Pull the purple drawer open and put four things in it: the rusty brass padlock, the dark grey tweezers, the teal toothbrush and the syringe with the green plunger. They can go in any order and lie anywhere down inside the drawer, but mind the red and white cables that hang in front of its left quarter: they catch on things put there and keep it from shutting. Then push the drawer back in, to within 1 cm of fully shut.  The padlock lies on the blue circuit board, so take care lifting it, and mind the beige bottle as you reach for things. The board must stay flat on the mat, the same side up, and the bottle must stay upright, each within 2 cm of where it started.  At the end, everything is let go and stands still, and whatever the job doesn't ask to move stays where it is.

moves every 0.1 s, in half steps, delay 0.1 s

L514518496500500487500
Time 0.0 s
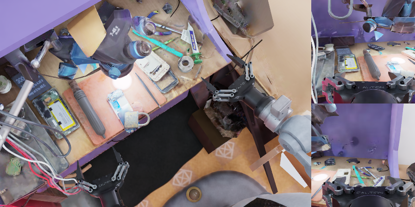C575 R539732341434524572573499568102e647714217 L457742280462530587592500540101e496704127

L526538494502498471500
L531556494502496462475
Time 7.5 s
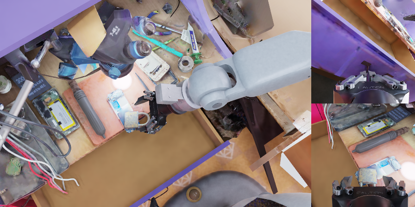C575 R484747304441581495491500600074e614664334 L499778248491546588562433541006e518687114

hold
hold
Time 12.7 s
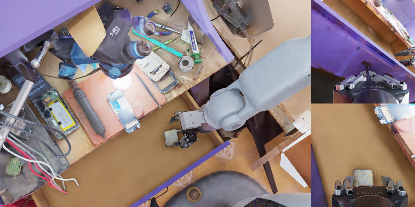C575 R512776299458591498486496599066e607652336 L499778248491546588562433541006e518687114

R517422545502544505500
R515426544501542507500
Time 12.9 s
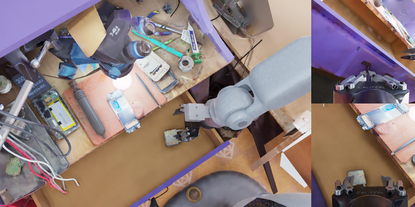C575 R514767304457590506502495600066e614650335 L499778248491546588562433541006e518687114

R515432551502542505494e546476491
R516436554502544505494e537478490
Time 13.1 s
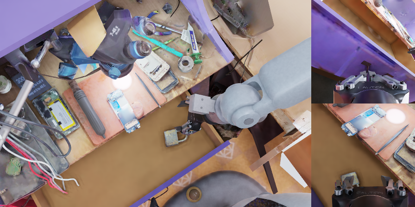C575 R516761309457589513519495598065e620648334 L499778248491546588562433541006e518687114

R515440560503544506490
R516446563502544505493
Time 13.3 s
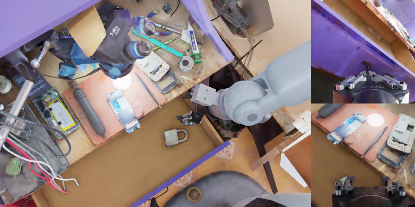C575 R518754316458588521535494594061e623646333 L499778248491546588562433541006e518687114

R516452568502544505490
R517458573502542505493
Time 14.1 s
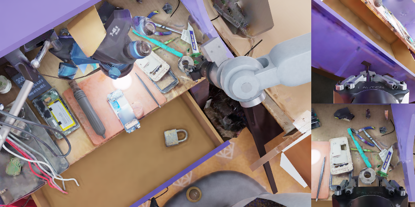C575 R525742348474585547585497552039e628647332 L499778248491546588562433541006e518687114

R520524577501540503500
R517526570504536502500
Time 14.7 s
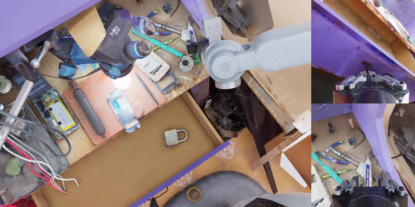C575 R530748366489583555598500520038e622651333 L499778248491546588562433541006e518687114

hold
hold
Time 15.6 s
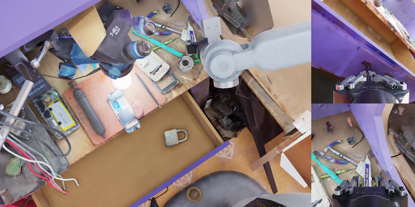C575 R530749366490583555598499520038e622652333 L499778248491546588562433541006e518687114

R499536511502500501492
R500532509500500500494
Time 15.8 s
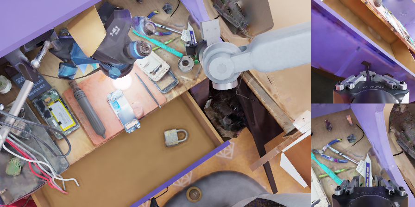C575 R530753367489583555598500520034e621654334 L499778248491546588562433541006e518687114

R500524509
R501512507500500500470
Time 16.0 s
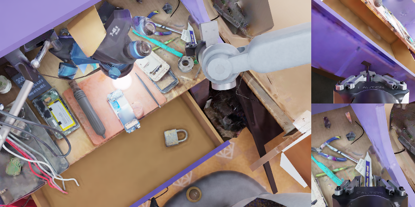C575 R530756368489583555598500520030e620655334 L499778248491546588562433541006e518687114

R501506503500500500471
R499502502500500500482
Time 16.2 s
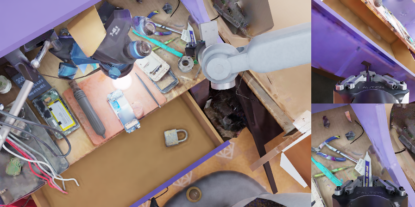C575 R530757368489583555598499520019e619655334 L499778248491546588562433541006e518687114

R499500502500500500483
R500500500500500500483
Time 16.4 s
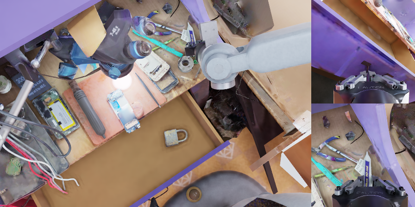C575 R530757368489583555598499520018e619655334 L499778248491546588562433541006e518687114

R500500500500500500483
hold
R505478491
R509456484500498500490
R505438448502490501490
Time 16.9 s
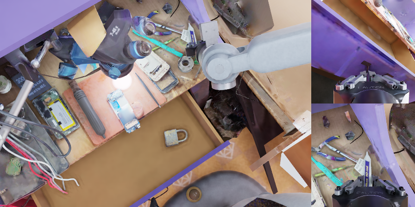C575 R530755367490583555598499520018e621654334 L499778248491546588562433541006e518687114

R504434413502484501490
R492452384500476500490
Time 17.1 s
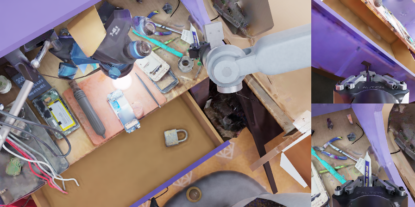C575 R531749361488583555597499523018e623652333 L499778248491546588562433541006e518687114

R485466376500472500490
R482486370499470502490
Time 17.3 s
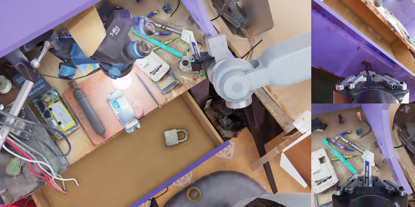C575 R530744350483583554595498532018e625650333 L499778248491546588562433541006e518687114

R478496368496468503490
R476514367495464502490
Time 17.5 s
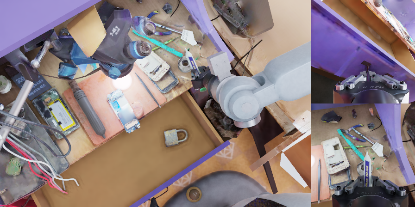C575 R528743337477583551591499542018e624650333 L499778248491546588562433541006e518687114

R473522372494464503490
R470536375491462504490
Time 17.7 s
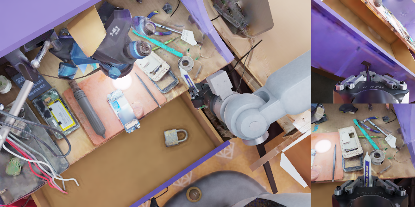C575 R525744324470583547585501553018e621652334 L499778248491546588562433541006e518687114

R464544381493460505490
R458562393493460505490e466556500
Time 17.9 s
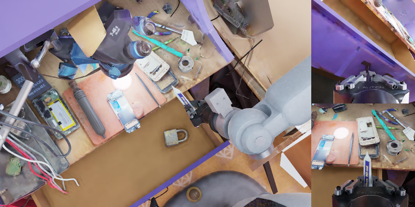C575 R522747315464584541579504561018e619654334 L499778248491546588562433541006e518687114

R453574402491458504490e470562497
R447588426491464504490
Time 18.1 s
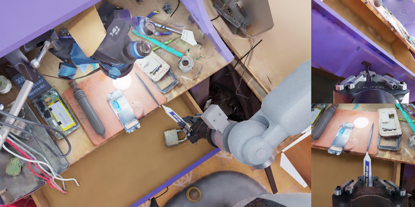C575 R516754301455584531565508576018e614660334 L499778248491546588562433541006e518687114

R439592444493468505490
R443590467495476504490
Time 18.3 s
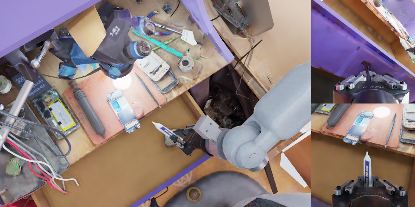C575 R511761294450584523557511582018e611664334 L499778248491546588562433541006e518687114

R445586480498482504490e461556488
R453572491499490502490e466554486
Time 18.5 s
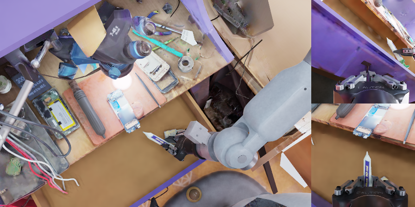C575 R503772289446583515546514587018e605670333 L499778248491546588562433541006e518687114

R462560495499496502490
R470538502
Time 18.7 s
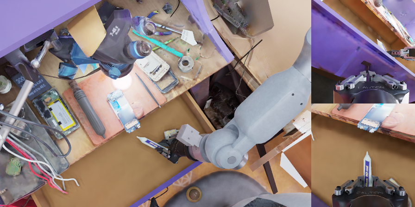C575 R499779287445583513543515589018e601676332 L499778248491546588562433541006e518687114

R479526500
R488512501500500500515
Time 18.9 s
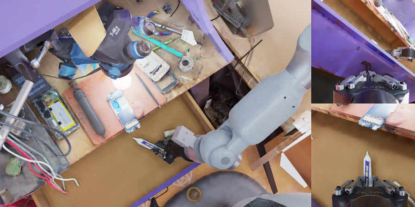C575 R497783287445583512543515589018e599678331 L499778248491546588562433541006e518687114

R495504502500498500515
R498500504500500500513
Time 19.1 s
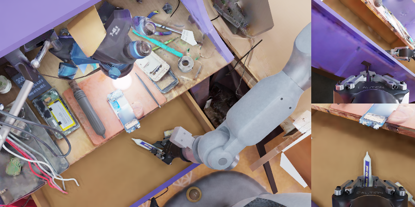C575 R496784287445583512543515589023e598679331 L499778248491546588562433541006e518687114

R498498504502500501505
hold
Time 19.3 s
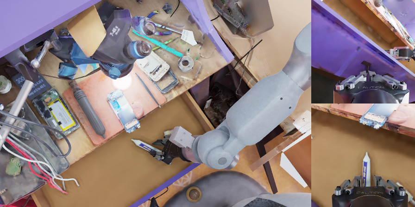C575 R496784287445583512542515589031e598679331 L499778248491546588562433541006e518687114

hold
hold
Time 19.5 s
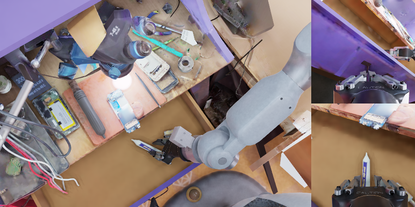C575 R495784287445582512542515589032e598678331 L499778248491546588562433541006e518687114

hold
R509474514
R518450526
R528424545503502499500
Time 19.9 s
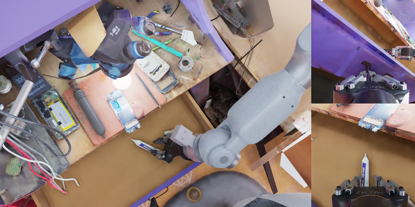C575 R497781289445582513542515589032e600676332 L499778248491546588562433541006e518687114

R532408551
R531400560504502500500e584442504
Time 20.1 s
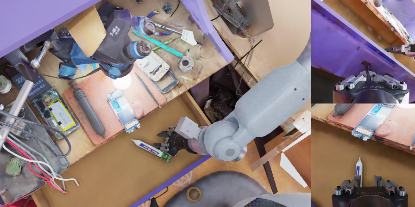C575 R500773294446583514543514589032e606670333 L499778248491546588562433541006e518687114

R529402564507504499500e586450496
R526414573507506499500
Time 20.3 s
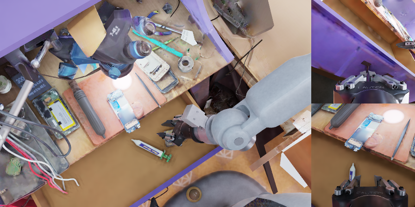C575 R504763301446583516544511589032e614664334 L499778248491546588562433541006e518687114

R522420582507504499500
R519434599508504498500
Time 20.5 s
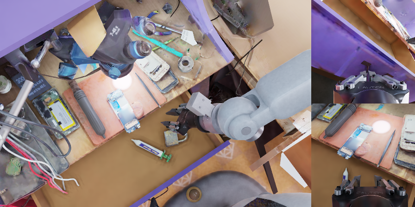C575 R507755308447583519546509588032e621659333 L499778248491546588562433541006e518687114

R513446607510504499500
R509468618507506499500e542484486
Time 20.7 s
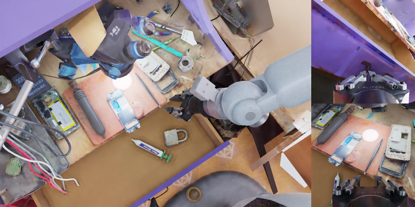C575 R508749318448583522546506588032e627654332 L499778248491546588562433541006e518687114

R505482621505506498500e532494488
R504498627505506498500
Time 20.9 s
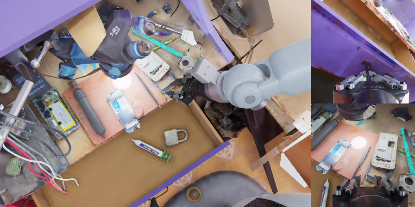C575 R509746329449582524547504588032e631652331 L499778248491546588562433541006e518687114

R501504625505504498500
R502510615505504498500
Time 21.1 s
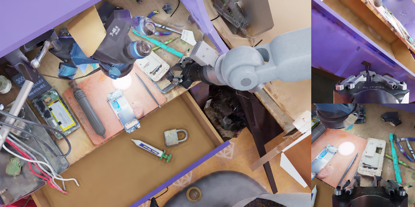C575 R509746341449582526548502588032e632652330 L499778248491546588562433541006e518687114

R500510602
R500510575
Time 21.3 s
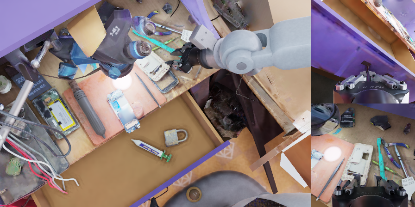C575 R509747352450582527549501587032e632651330 L499778248491546588562433541006e518687114

R503508563
R502506530
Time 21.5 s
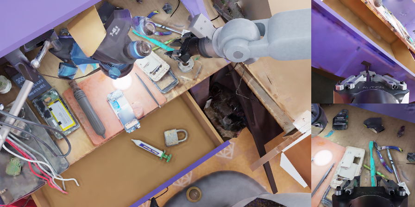C575 R508748359450582528549501587032e631651331 L499778248491546588562433541006e518687114

R502502513e491490504
Re492490502
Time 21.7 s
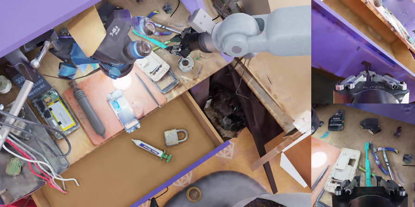C575 R509748362450582528550500587032e630651331 L499778248491546588562433541006e518687114

hold
hold
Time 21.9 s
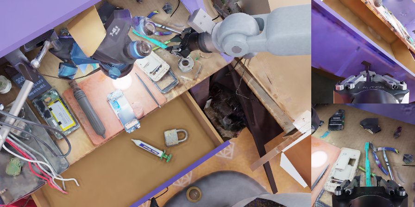C575 R509748362450582528549500587032e630650331 L499778248491546588562433541006e518687114

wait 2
R504512497500502500500
R505524498
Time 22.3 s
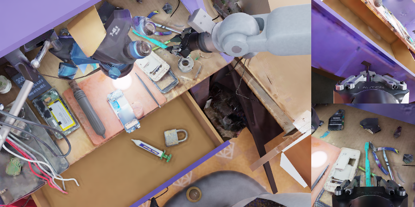C575 R509748362450582528550500587032e630650331 L499778248491546588562433541006e518687114

R503536499499502497494
R496538503501502498494
